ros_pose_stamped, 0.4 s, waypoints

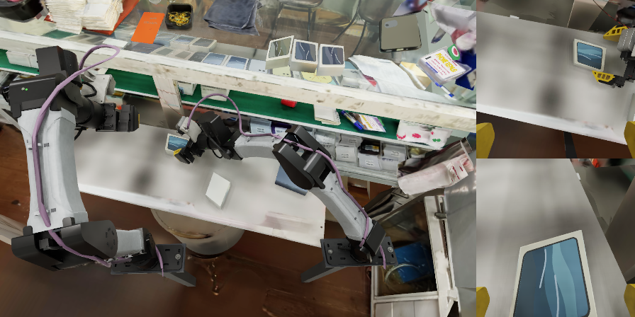R 384 229 61, 32 83 -46, 93 -36 0, 94. L 277 351 320, 46 -1 -89, -3 -100 0, 94. Camera -141 41 849, 50 0 -87, -3 -100 -1
right_pose: {position: {x: 0.3841, y: 0.2293, z: 0.0612}, orientation: {x: -0.705, y: -0.484, z: -0.428, w: 0.293}}
right_gripper: {position: 0.0938}
left_pose: {position: {x: 0.2770, y: 0.3506, z: 0.3203}, orientation: {x: 0.971, y: -0.017, z: 0.239, w: 0.002}}
left_gripper: {position: 0.0941}

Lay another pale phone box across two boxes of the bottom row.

right_pose: {position: {x: 0.3874, y: 0.2462, z: 0.0244}, orientation: {x: -0.711, y: -0.490, z: -0.413, w: 0.291}}
right_gripper: {position: 0.0943}
left_pose: {position: {x: 0.2769, y: 0.3506, z: 0.3204}, orientation: {x: 0.971, y: -0.017, z: 0.239, w: 0.002}}
left_gripper: {position: 0.0944}
